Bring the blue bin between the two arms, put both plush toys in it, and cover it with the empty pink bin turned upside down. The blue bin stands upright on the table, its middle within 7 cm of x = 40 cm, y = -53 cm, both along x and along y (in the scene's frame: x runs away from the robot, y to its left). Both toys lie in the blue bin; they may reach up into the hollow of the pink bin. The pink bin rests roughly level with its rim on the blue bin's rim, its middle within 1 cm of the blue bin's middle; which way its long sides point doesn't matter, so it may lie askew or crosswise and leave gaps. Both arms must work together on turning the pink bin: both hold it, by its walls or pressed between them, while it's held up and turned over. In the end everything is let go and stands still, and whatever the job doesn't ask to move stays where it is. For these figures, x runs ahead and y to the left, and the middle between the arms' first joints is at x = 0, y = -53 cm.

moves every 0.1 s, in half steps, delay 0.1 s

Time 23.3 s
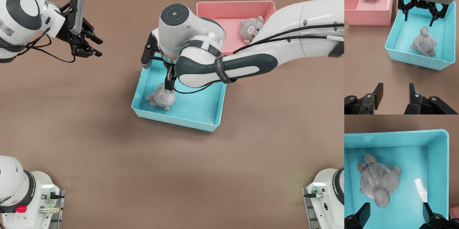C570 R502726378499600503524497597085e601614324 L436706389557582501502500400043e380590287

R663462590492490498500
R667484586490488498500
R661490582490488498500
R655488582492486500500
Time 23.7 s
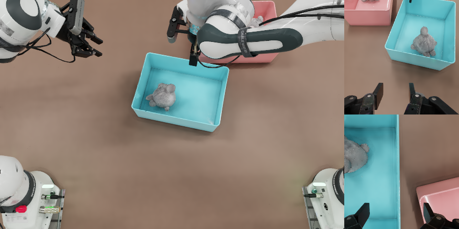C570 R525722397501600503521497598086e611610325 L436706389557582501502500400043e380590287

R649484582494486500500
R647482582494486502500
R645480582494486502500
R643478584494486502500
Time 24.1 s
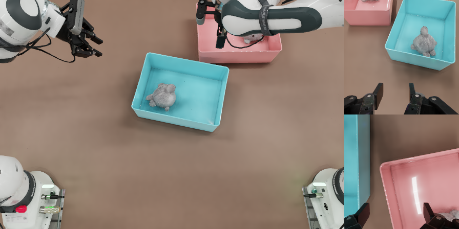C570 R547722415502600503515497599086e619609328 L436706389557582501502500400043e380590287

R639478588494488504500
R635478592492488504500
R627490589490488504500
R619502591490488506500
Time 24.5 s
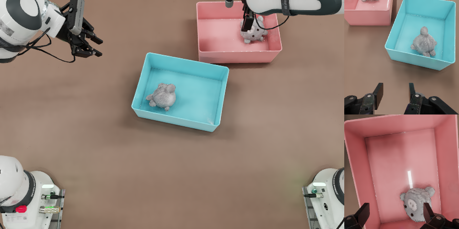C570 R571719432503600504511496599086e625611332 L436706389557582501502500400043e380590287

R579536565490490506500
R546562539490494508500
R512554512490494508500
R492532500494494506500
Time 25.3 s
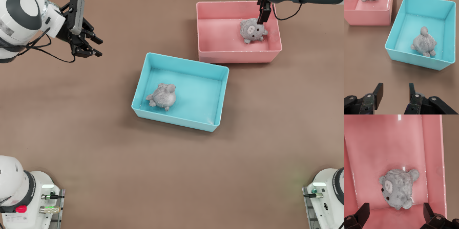C570 R582727442502600501509499600086e629617339 L436706389557582501502500400043e380590287

R496494492496496504500
R496494490
R498496490
R502496490
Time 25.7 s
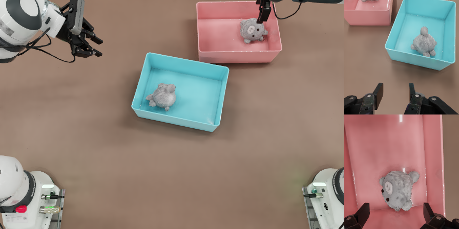C570 R581727442500600501507499600086e629617339 L436706389557582501502500400043e380590287

R504496492
R504496494
R504496496
R504496498
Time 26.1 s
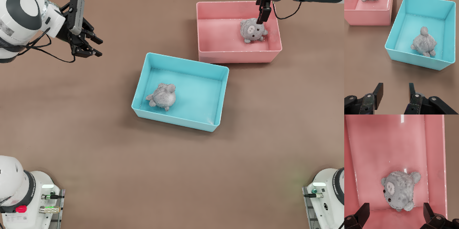C570 R581727441500600500507500600086e629617339 L436706389557582501502500400043e380590287

hold
hold
hold
hold
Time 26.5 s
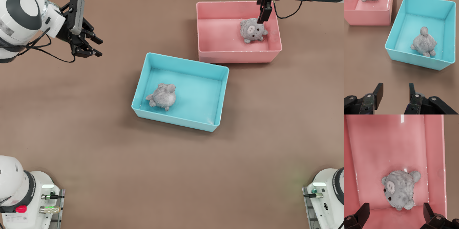C570 R582726441500600499507501600086e629617339 L436706389557582501502500400043e380590287

hold
R494532502
R490564506
R490590506
R490610512
R492608516
R496598518506500498500
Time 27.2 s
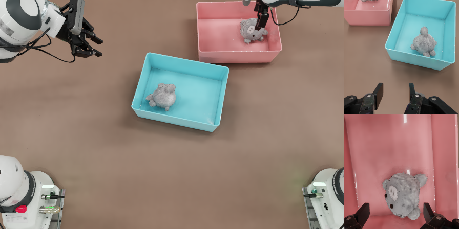C570 R581738439498600496507504600086e629621342 L436706389557582501502500400043e380590287

R498586520508500496500
R500578520508500494500
R500556520508500494500
R498538518508500494500
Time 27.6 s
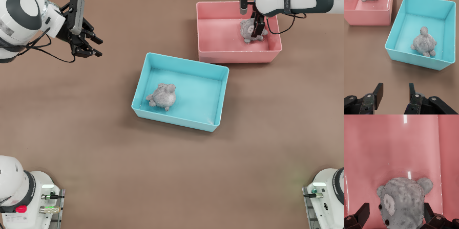C570 R581748439497600496507504600086e629625345 L436706389557582501502500400043e380590287

R498524518508500494500
R500518518508500494500
R500518518508500494500
R500518518508500494500
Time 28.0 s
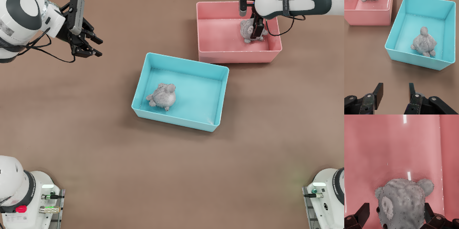C570 R581749440498600497506503600086e628626346 L436706389557582501502500400043e380590287

R498518514506502494500
R498514510
R498508508
R500500508
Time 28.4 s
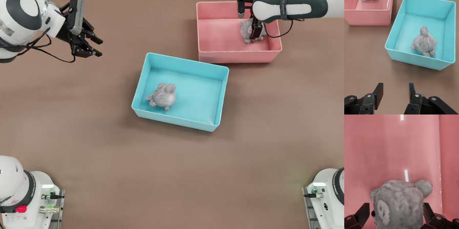C570 R580751441500600500507500600086e627627346 L436706389557582501502500400043e380590287

R502496506
R502496504
hold
hold
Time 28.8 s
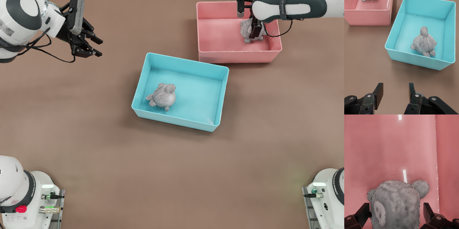C570 R580751442500600501507499600086e627627346 L436706389557582501502500400043e380590287

R500502496
R500502496
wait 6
R500498498498500500464 L512504508500500496460
R500496498498500500464 L526508518500500494460
R500492500500500500465 L548514535500500490460
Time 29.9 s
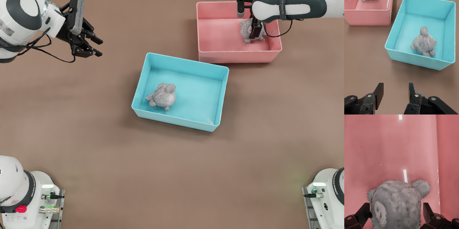C570 R580751441501600500507500600070e627628347 L437706389557582501502500400025e380591289

R500490502500500502480 L565518551500500486475
R500462500500500502479 L587526569500498478491
R500434500500500502479 L601532579500498474500
R502384496 L609536585502500470500
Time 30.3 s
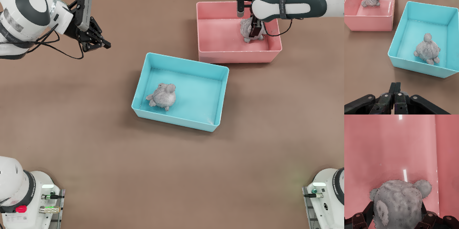C570 R580749442501600500507500600070e627626345 L446708395562578500502499400001e380593297

R502344492 L611538589502500466500
R494318476 L613536593502498464500
R482308460 L613534593502498464500
R453346417498496504490 L613532595502498462500
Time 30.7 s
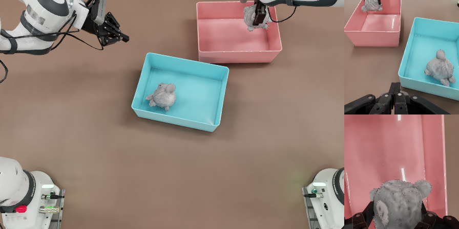C570 R579726443502600501508499600070e628619340 L461713405573568500501498400001e381600314

R427388383498494504490 L613528595504498462500
R406442351496494504490 L613528595504496460500
R400478333496496502490 L613526593502496460500
R400496327498496502490 L613526593502496460500
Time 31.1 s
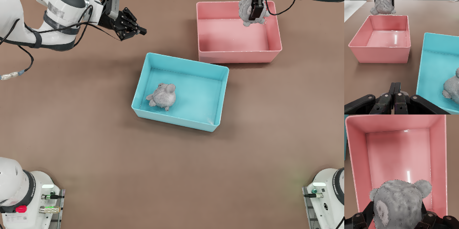C570 R565712427501600500505500600070e625609329 L476718416584555500501499400001e383611329

R400498331500496502490 L613524593502498460500
R404496335 L611528589502498458500
R406492339502498504490 L609532585502496458500
R406490343502498506490 L599542571502496460500
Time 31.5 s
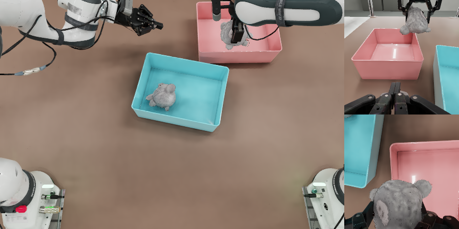C570 R548713403503600499501501600070e621603320 L491723426591541499499499400001e385626342

R406490345502498506490 L591550561502494462500
R406492347502498506490 L579556547502494466500
R404494349502498506490 L572560539502494468500
R414524361 L562554533502494472500
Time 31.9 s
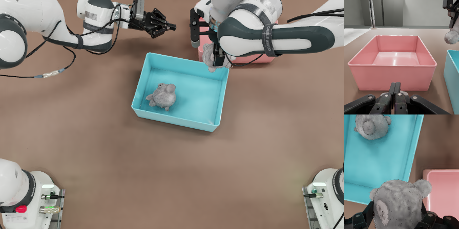C570 R531713380502600499498501600070e617600312 L503734430596529498499499400001e389643351

R421552375502500506490 L556546531502492474500
R451594415 L546530529502492480500
R475628454 L538518528502492484500
R490644486 L532508526502492486500
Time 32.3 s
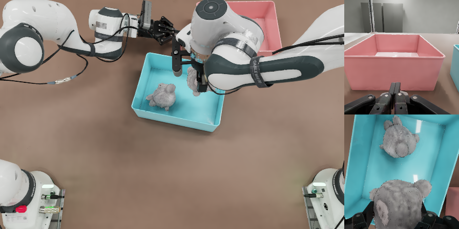C570 R521720364502600500498500600070e613600311 L509743431597523498499498400001e392654354

R496650502 L528502524502494488500
R496622506 L526502522502494488500
R494594504 L526506520502494490500
R492564504 L526508518502494490500
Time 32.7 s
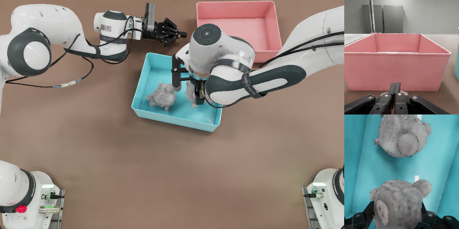C570 R521743363501600499498501600070e608607319 L512746432598521499499499400001e395660354

R492546504 L526512518502494492500
R490526506 L520506518502494492500
R490512506 L514500520502494492500
R492504508 L508494520502494492500
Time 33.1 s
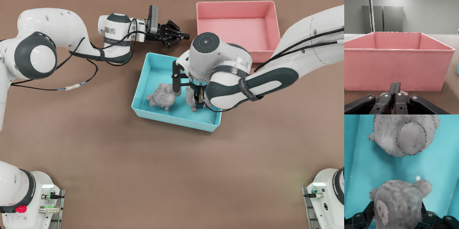C570 R521748362501600499498501600070e606610323 L515749432598520499499499400001e396663354

R492500508 L504490520502494494500
R494502508 L502488518502494494500
R494502506 L502488516502494494500
R496502504 L502490512502494494500
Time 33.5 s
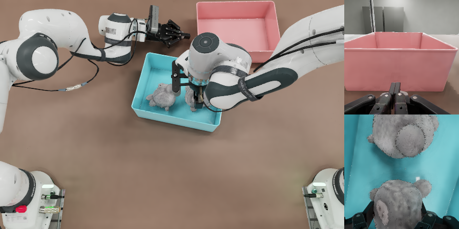C570 R520748363500600499498501600070e606610323 L515748433598520499499500400001e397665354

L502494510500496494500
L502496506
L498498506
L498498504
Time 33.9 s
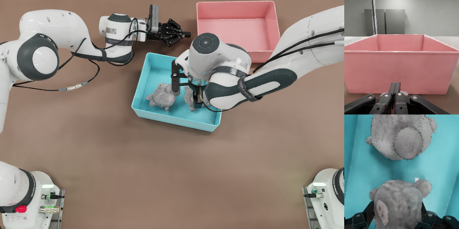C570 R520748363500600500498500600070e606610322 L516748434598518501501500400001e397665354

hold
hold
hold
hold
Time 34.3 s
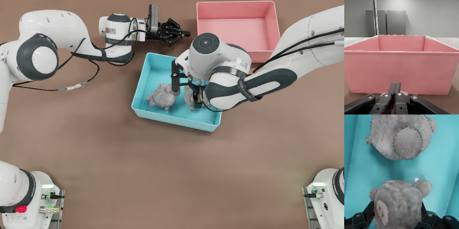C570 R520749363500600500498500600070e606610322 L516748435599517501502500400001e397666354

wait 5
R502498502500500500516
R502496502500500500516
R502468502500500500516
R502440502500500500509
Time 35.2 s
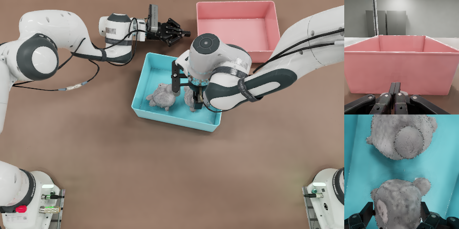C570 R520749363500600500498500600086e606610322 L516748435599517501502500400001e397666354

R504390502
R510348500 L502500496
R544332517496498504500
R574334535496496510500
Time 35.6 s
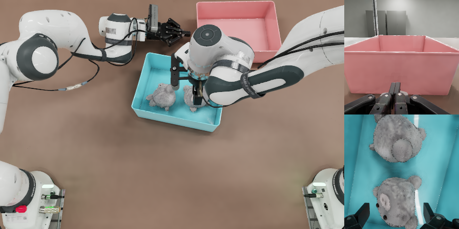C570 R519733365498600501500499600085e611604316 L516748435599517501501500400001e397666354

R617384559496496520500
R647436574496496528500 L502500498
R661480580498496538500
R659500582499498544500 L502498498
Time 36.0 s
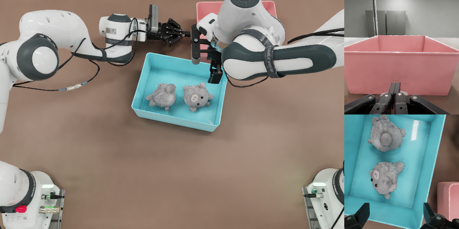C570 R536719378484599499499501600085e621596306 L516748434599517501501500400001e397666354

R653506582501498546500
R647502584503498548500
R639496588503498552500
R633490592503498554500
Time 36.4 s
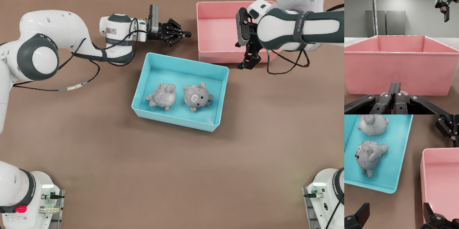C570 R558722391463593499500501600085e628594304 L516748434599517501501500400001e397666354

R625490591501496558500 L500498502
R615490595499494562500 L502498502
R607492605501494566500
R605494617501496570500
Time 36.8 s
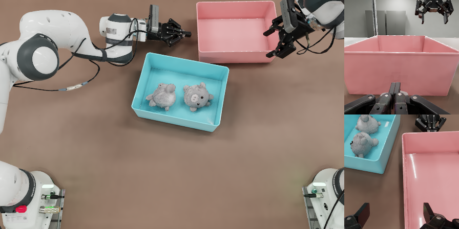C570 R586722404439579499500502600085e638597312 L517748434599517501501500400001e397666354

R605496625503496570500
R606496631503496572500
R606496637505498570500 L502500502
R608496639507498570500
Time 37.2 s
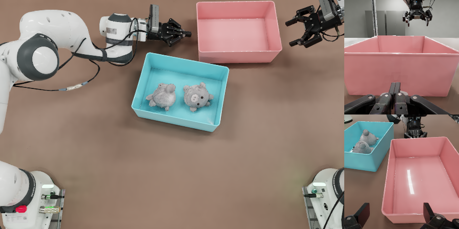C570 R605723417421561497500504600085e652606325 L517747434599517501501500400001e397666354

R571526625509498568500
R535556610509498568500 L502500502
R481580580509498560500
R443588557509500552500
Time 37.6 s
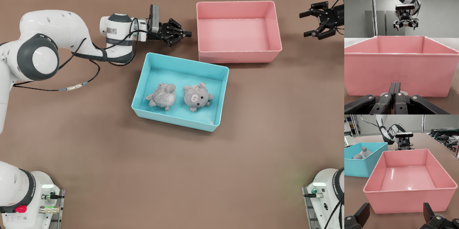C570 R619732431406535497499505600085e668629341 L517747434599517501501500400001e397666354

R434566541512500540500
R438538535512500530500 L502500502
R450512533512502520500
R460496532512502514500
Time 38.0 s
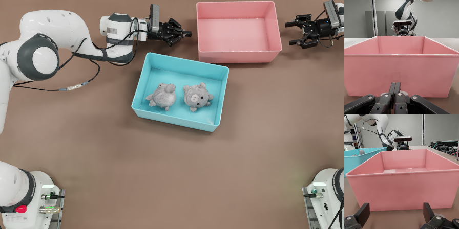C570 R610747433403522496498506600085e672646348 L517747434599517501501500400001e397666354

R464494528512502512500
R464500526512504512500
R462498526512504512500 L510502500
R460494526512506510500 L518500500
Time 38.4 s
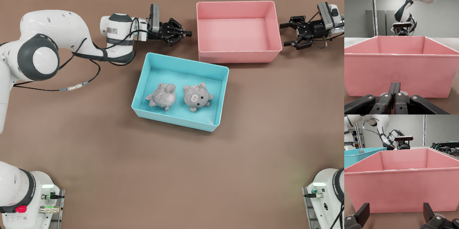C570 R606749433403522495496505600085e671649350 L517747434598517501501500400001e398666354

R462486528512506510500 L524500500
R464482528510506510500 L526502502
R468480526510506510500 L522504502
R472480524510506510500 L516508504
